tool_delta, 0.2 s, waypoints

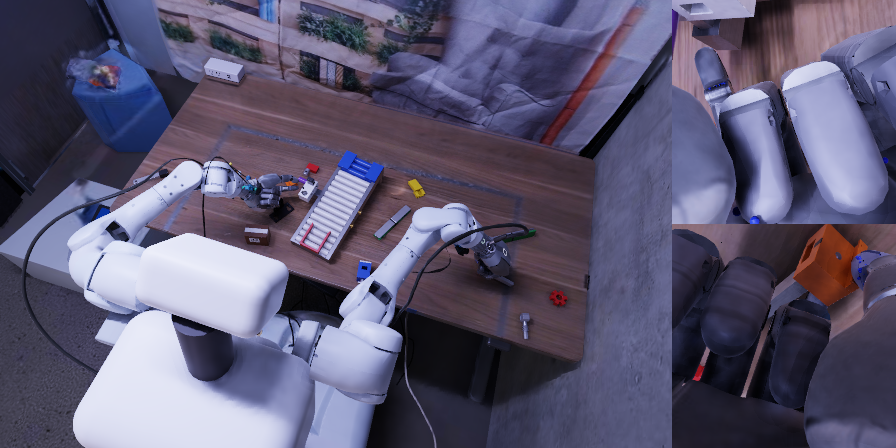R 429 1189 574, -10 99 5, -87 -12 47, 21, tips -48 -149 238, -46 -179 238, -19 -135 144, 4 -133 146, 21 -137 140. L -127 1125 815, 99 12 2, -12 99 -1, 23, tips -79 149 215, -79 181 216, -35 142 114, -14 142 110, 7 145 107. Camera 1221, 0 86 51, 100 0 0

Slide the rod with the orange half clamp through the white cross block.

R501501495500500500479m500500500 L500500500500500500503t500501500i500499500m500500500
